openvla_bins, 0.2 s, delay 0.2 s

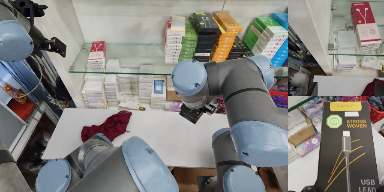R 209 38 614, 37 26 89, 74 50 -45, 69. L -349 -157 596, 2 19 98, 100 1 -2, 88. Camera 773, -2 -66 -75

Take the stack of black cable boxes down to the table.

136 152 166 129 132 132 89 128 128 128 128 128 128 255
